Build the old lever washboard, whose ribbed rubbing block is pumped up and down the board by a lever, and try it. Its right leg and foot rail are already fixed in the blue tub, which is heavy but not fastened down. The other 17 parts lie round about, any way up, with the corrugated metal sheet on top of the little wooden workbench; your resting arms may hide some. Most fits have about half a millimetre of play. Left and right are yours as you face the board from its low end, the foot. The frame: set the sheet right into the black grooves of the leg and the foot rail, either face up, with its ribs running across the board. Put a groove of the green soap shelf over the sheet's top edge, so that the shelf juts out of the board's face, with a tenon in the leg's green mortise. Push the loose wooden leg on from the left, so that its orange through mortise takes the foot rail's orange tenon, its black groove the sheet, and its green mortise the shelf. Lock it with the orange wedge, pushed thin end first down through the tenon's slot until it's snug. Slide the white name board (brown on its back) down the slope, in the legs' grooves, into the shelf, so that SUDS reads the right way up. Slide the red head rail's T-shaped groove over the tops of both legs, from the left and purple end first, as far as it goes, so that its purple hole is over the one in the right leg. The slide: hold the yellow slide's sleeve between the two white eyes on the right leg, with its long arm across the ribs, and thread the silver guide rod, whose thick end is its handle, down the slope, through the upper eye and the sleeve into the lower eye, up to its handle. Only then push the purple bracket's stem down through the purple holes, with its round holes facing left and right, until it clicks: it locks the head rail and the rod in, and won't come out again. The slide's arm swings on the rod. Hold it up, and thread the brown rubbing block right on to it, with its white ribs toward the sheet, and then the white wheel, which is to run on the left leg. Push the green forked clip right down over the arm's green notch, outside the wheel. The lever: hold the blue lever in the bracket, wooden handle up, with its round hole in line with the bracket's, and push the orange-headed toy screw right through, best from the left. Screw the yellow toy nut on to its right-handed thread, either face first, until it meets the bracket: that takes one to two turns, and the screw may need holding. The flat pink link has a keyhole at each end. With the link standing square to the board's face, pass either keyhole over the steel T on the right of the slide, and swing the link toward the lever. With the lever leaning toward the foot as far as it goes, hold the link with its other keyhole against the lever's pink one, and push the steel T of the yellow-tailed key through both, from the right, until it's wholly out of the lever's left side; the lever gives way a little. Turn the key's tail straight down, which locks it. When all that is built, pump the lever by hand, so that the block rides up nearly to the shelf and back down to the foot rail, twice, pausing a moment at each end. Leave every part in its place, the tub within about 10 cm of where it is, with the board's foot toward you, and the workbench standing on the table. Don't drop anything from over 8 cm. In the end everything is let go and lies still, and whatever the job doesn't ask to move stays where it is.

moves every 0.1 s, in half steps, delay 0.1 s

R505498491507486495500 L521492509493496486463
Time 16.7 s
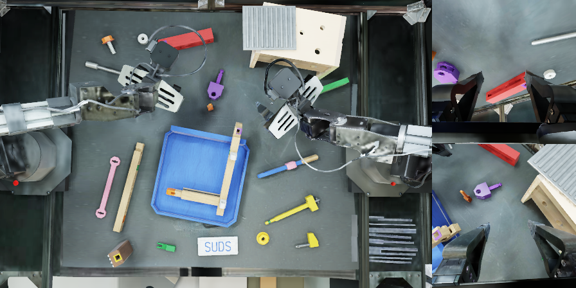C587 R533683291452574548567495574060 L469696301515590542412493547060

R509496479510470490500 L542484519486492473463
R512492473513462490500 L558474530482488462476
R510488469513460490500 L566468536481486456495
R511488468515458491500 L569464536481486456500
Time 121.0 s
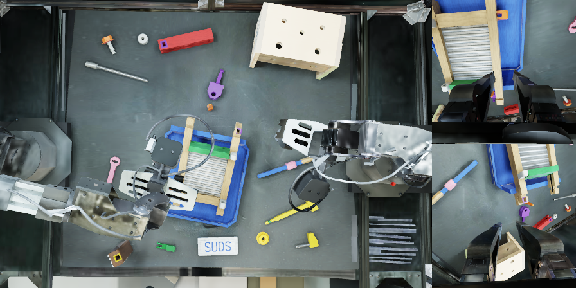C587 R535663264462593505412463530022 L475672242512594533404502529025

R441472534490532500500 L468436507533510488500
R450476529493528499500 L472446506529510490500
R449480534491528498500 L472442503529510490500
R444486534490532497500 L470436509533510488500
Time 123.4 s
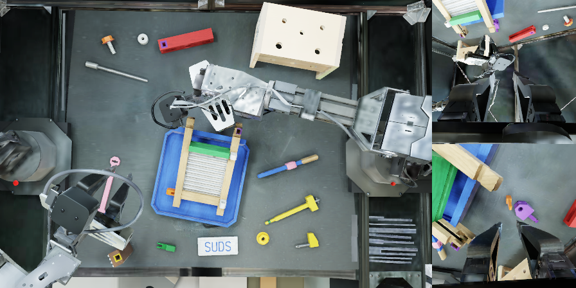C587 R501689285500600499463501593022 L460639245539559570413501549025

R488492508500508503500
R488492508500508503500
R489488507500506503500
R491482508
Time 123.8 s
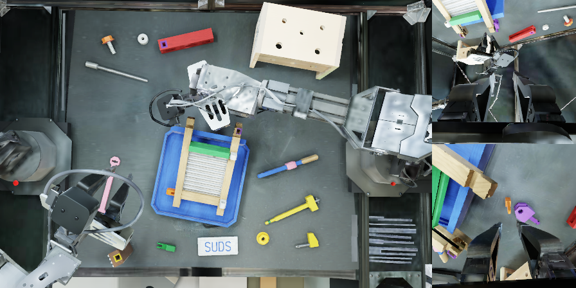C587 R500691286502600499466502594022 L460639245539559570413501549025

R492478506
R492476506501502506500
R492476504502502507500
R492476504502502507500
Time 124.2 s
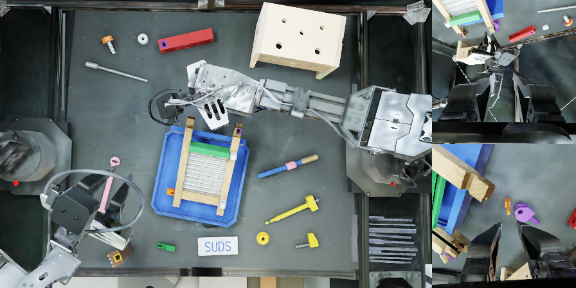C587 R500691286502600498467502594022 L460639245539559570413500549025

R493478502
R495478503
R496480502
R499486502
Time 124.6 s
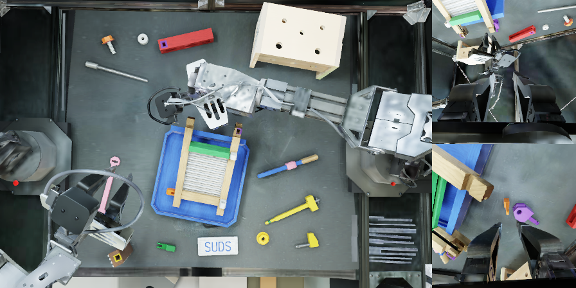C587 R499690286500600499467501594022 L460639245539559570413500549025

R499492502
hold
hold
hold
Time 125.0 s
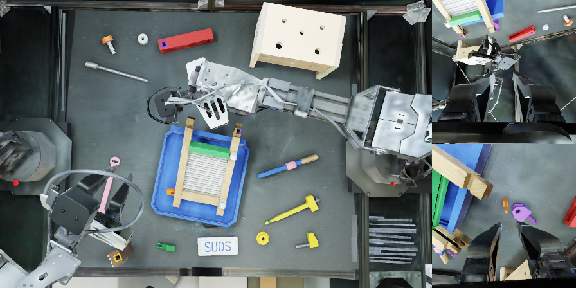C587 R499689286499600499467501594022 L460639245539559570413500549025

hold
R501522498
R501542498500504500500
R505552497
R509554495499504494500
R509546495498502493500
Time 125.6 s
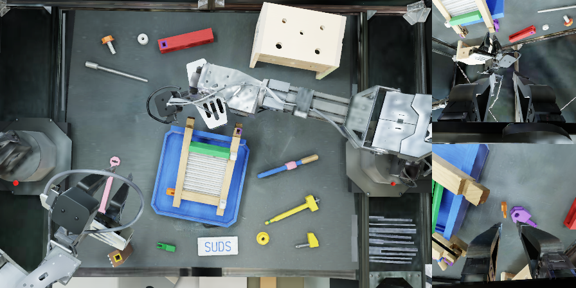C587 R498692287496600500469499595022 L460639245539559570413500549025

R511548496496500492500
R511550493496500492500
R512550495499500492500
R512548495499500492500
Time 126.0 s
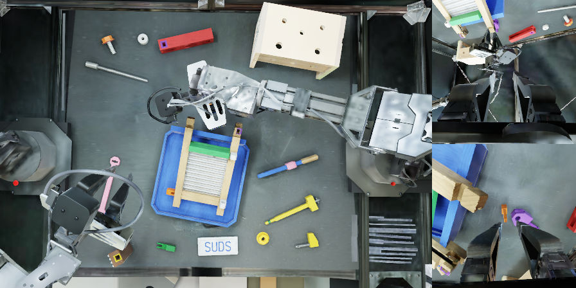C587 R498695287496600500470499595022 L460639245539559570413500549025

R512548495499498492500
R512548495498498493500
R514546496498498490500
R514540493498498490500
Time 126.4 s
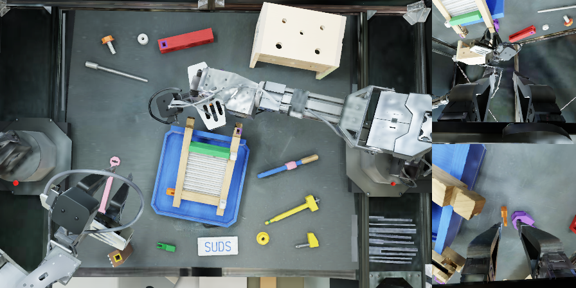C587 R498698287496600500470499595022 L460639245539559570413500549025

R514536493498498490500
R511528493498498493500
R511528493498498493500
R511528493498498493500
R512528495498498493500
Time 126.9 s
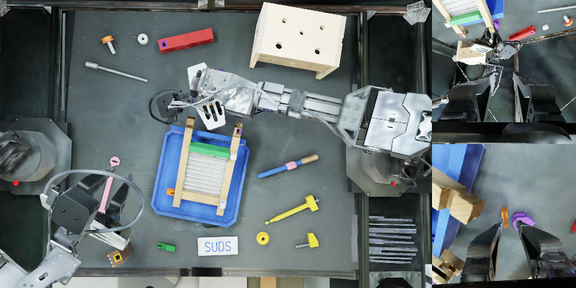C587 R498700287497600500470499595022 L460639245539559570413500549025

R511522496498500493500
R505514497
R504508495
hold
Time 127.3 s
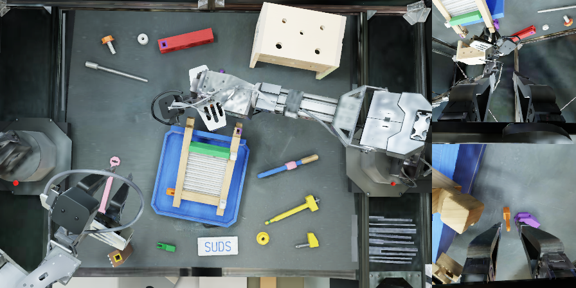C587 R499702286500600499470501595022 L460639245539559570413500549025

hold
hold
R498498499500500500479
R500498500500500500479
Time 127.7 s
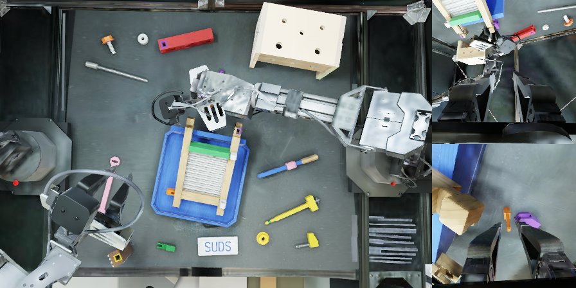C587 R500703286500600499470501595010 L460639245539559570413500549025

R500498500500500500491
hold
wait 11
R503470500499500502497 L530500498
R507442498494502501497 L560500500
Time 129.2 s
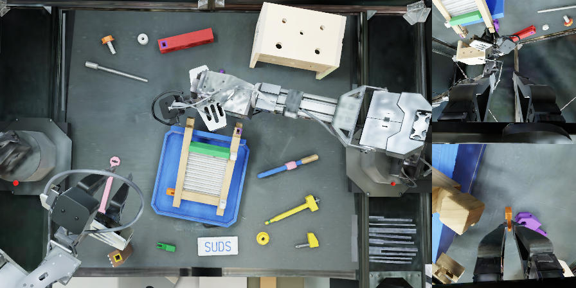C587 R500703286501600498470502595005 L461639245539559571413500549025

R504436498 L560494502
R503418500492504506497 L562492507501498496500
R511410499486506507497 L564492503
R513406497484508507497 L568492502
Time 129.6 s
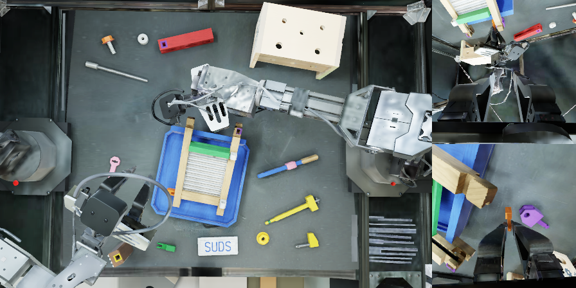C587 R502693284502600492472508596005 L471640244539558571413499549025

R514404496478510508497 L544490503
R515402494474512507497 L522490505
R516404493474510507497 L507488504
R515404491472512508497 L505488504
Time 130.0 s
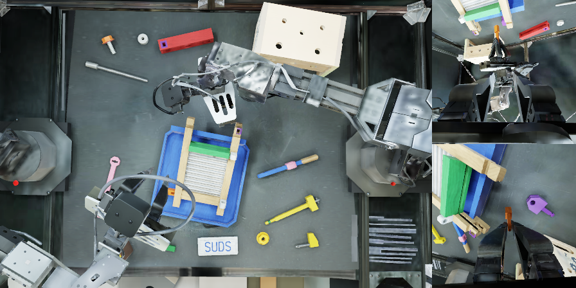C587 R505679282500597477478522595005 L476640244539558571413499549025

R514404486470512509497 L505488504
R510416488474512507497 L505488504
R510416488471514507497 L502492504
R508410484465516508497 L500496503
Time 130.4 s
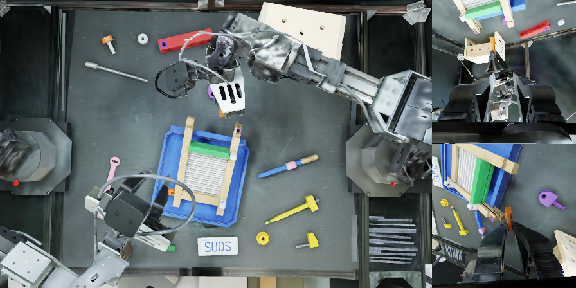C587 R508667279496592461484538591005 L477639245539558571413500549025

R506428489475510508497
R504430488472512508497
R502424481467514509497
R502418478460516508497
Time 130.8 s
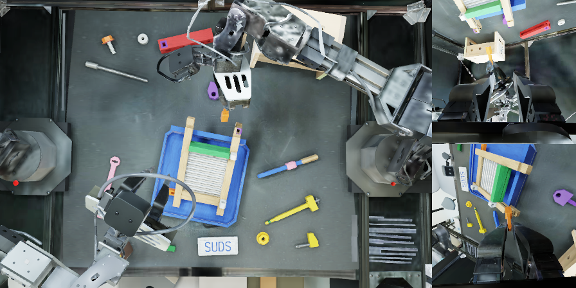C587 R508657276491583444490555583005 L477639245539558571413500549025

R500418482458516510497
R495428481458516510497
R491434480458516510497
R486444479457516509497
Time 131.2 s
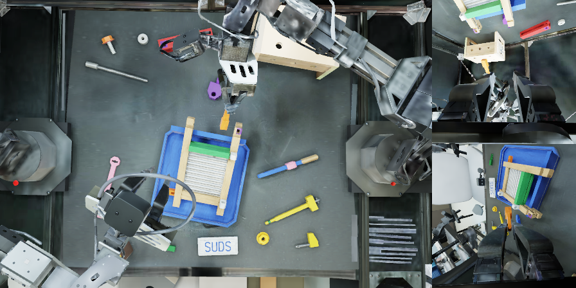C587 R507646272481566427496574568005 L477639245539558571413500549025

R486452479455518507497
R481466479457518506497
R478472479457518506497
R472480480455518507497
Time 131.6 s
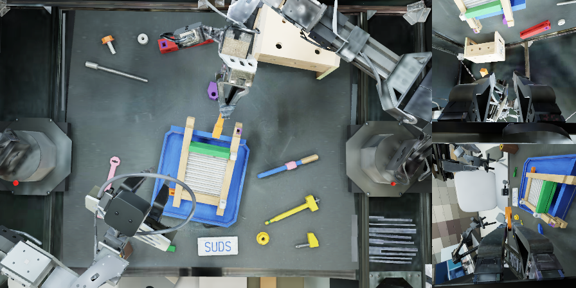C587 R504641268472545415500588547005 L477639245540558571413500549025

R468486479454518506497
R463496482454518506497
R459506484455518505497
R454520483455518505497
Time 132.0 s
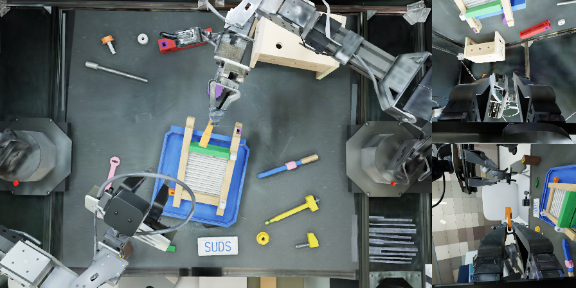C587 R498639265461521410500597523005 L477639245540558571413500549025

R454526483458516504497
R466522482467510502497
R471520484476506501497
R476520488480506502497
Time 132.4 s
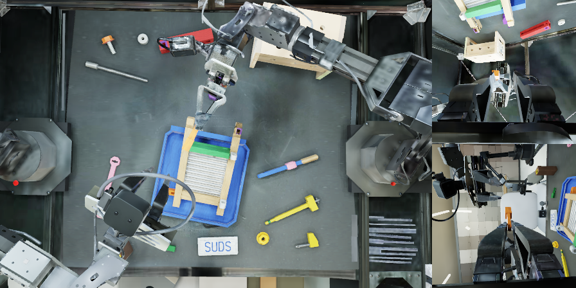C587 R492642263454503411500600504005 L477639245540558571413500549025

R478522492483506502497
R481518492487504503497
R484516492487504503497
R486516491489502501497
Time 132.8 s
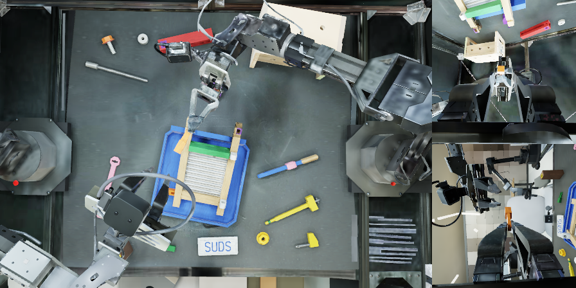C587 R488645262451496413499600496005 L477639245540558571413500549025

R487516494489502501497
R487516494490502502497
R489512494493502502497
R495508493
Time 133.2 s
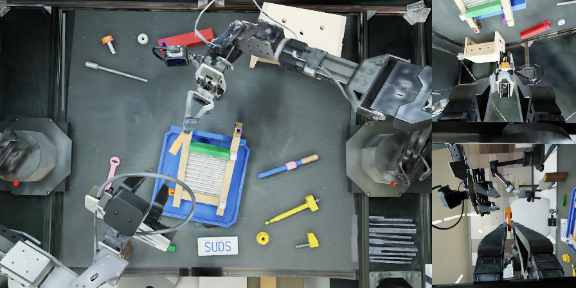C587 R486646261450492414499600491005 L477639245540558571413500549025

R498504496
R500506497
R500506497
R500506497
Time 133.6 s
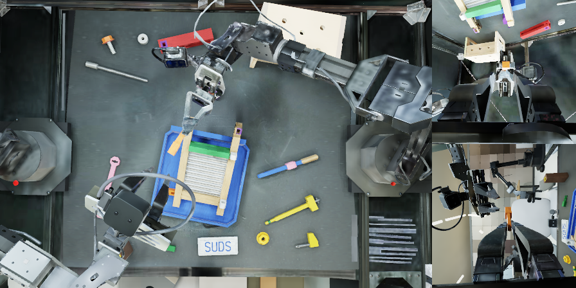C587 R486647261450491414498600491005 L477639245540558571413500549025

R500504497
hold
hold
hold
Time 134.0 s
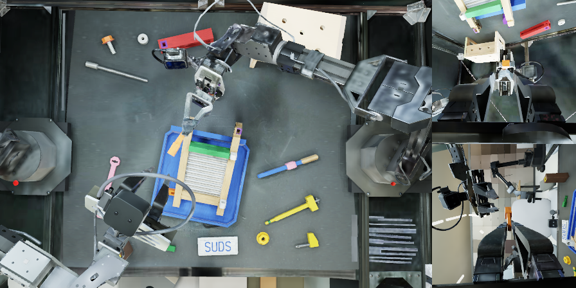C587 R486647261450491414498600490005 L477639245540558571413500549025

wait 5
L509512518501502498500
L512522533
L511524534504500498500
L509524530
L508522525
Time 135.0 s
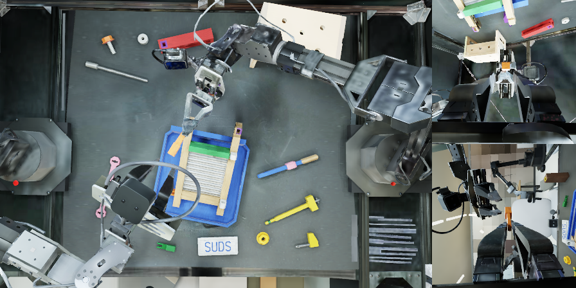C587 R486647261450491414498600490005 L479642249541557571413501549025

L508520522
L505516517
L504516514
L504516514
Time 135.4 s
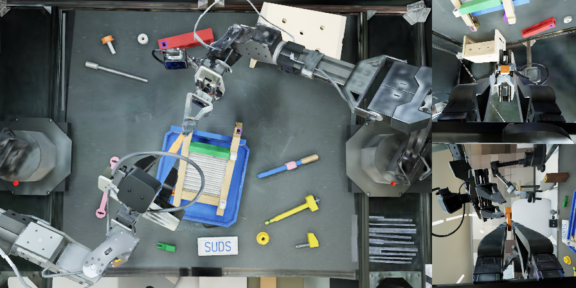C587 R486647261450491414498600490005 L481644252541557571413501550025

L504516514
L504516514
L504518514
L502516510
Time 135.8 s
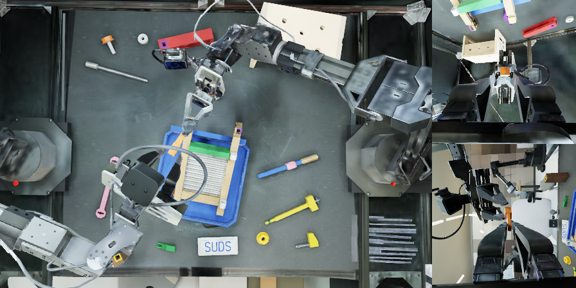C587 R486647261450491414498600490005 L482645254542557571413501550025

L502514507
L499512504
L499512502
L499512502
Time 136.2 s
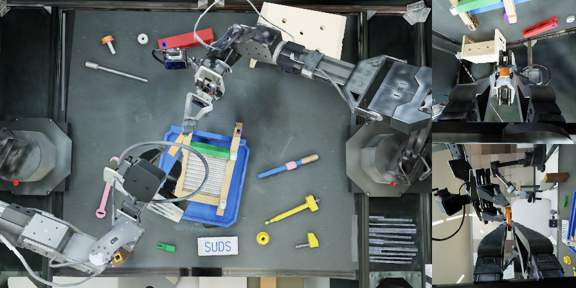C587 R486647261450491414498600490005 L482645255542557571413502550025

L499512502
L500510500
L500506500
L500504500
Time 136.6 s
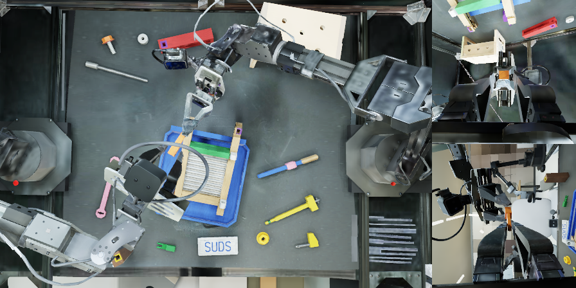C587 R486647261450491414498600490005 L482647255541557571413501549025

hold
hold
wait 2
L500500500500502500475
L500498500501502498475
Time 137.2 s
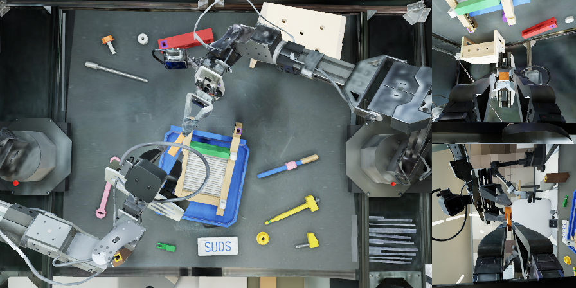C587 R486647261450491414498600490005 L482647255541557572413500549013

L500500500500500500488
L498498499500500500488
L498498499500500500488
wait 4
R500498500498500499514
R500498500499500502510
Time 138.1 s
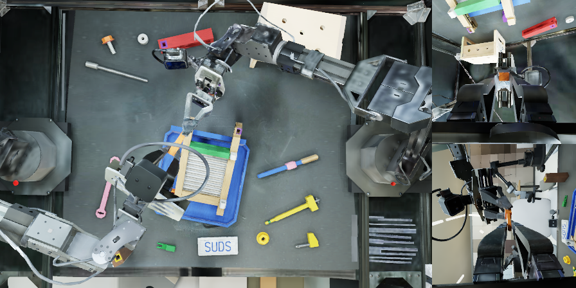C587 R486647261450491414498600490007 L482647255541556572413500549013

R500500500500500500506
hold
hold
hold
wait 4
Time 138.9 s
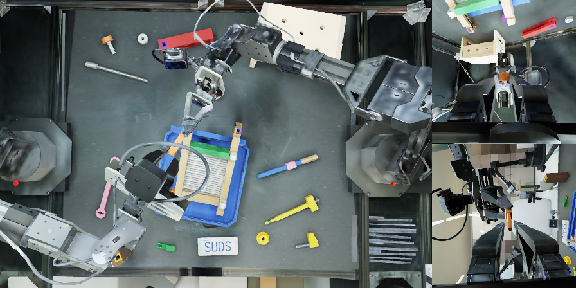C587 R486647261450491414498600490014 L482647255541556572413500549013

R515502525
R531506551
R533506561
R537512562506498505500
R542512550515494510500
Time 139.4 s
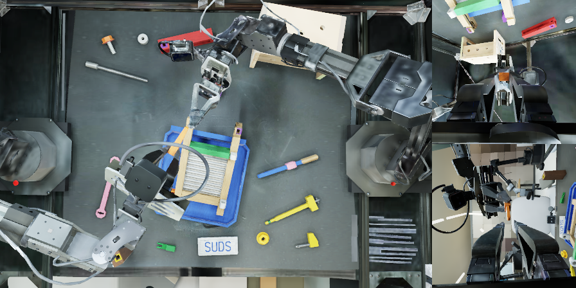C587 R491649268451491413498600491014 L482647255541556572413500549013

R544512525524486517500 L495516483485498503490
R542512511530482520500 L492536465470494509490
R540514499534478522500 L490546453459492513490
R539512493535478523500 L489552450457492514490
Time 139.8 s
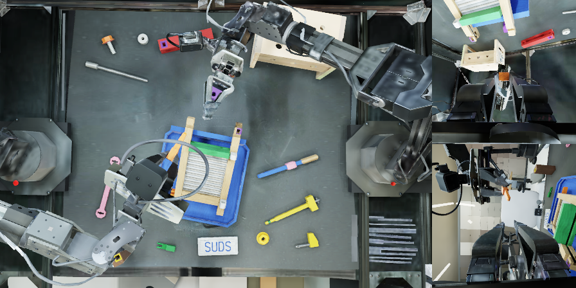C587 R498652269461501408488599506014 L480652250537568564412504547013

R539510493537478525500 L490554453458490517490
R540504492538478526500 L490556456458490517490
R540496489538478526500 L490556453458492517490
R540498489538478526500 L490554453456492516490
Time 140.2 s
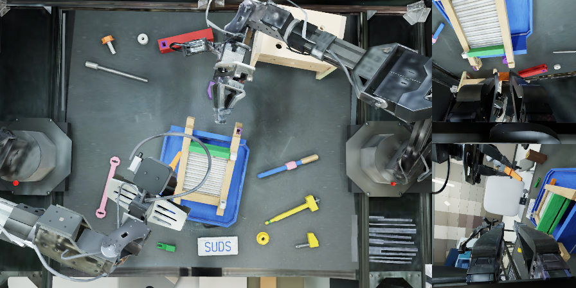C587 R505657268473516405474594523014 L478661242527585546409507540013

R539500488538478526500 L489554450456492516490
R540502483537478525500 L488554451456490516490
R541504484538478523500 L489552450456490516490
R542508483538478523500 L488554451456490519490
